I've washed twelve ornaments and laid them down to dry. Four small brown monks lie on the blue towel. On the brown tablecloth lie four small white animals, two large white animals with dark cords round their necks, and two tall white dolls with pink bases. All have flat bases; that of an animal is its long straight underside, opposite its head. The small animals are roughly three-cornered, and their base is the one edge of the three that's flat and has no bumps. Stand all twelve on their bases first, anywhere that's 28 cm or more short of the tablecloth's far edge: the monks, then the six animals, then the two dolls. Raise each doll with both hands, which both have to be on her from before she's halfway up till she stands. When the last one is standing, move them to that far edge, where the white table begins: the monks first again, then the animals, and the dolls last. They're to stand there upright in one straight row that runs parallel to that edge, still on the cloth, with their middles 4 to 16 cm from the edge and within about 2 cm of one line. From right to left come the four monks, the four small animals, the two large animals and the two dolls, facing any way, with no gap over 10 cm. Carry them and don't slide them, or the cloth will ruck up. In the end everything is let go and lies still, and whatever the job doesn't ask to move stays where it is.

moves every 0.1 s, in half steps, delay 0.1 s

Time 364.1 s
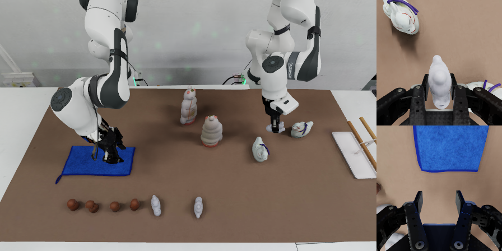C553 R440695357524597503501496600054e429598471 L604695392534594491474500403035e614585503

R500502494 L500506500
R500502494 L502506500
R500502494 L502506500
R500502494 L502506500
R500502496 L502504500
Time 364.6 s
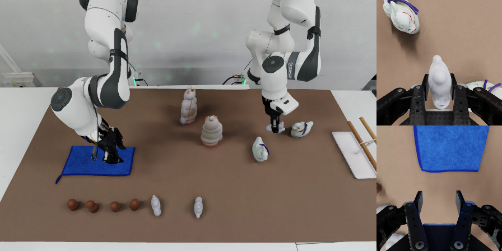C553 R440695357524597503501497600054e429598471 L604695392533594491474500403035e614585503

R500502496 L502504498
L500504498
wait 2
L500502496
L500502496
L500500496
R490502508504490500500 L476498480500510500490
R482502516506478498500 L451494461500520500490
R474500526508468496500 L429492447500530500490
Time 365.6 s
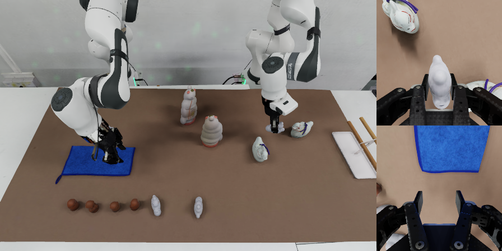C553 R440695357524597503499497600054e429598470 L603696392533594491472500404035e614585502

R476498520508474496500 L437492455500524500490
R474496520508472494500 L431496451500526498490
R474494522510468494500 L427498447500530498490
R472496528510464494500 L419498441500534500490
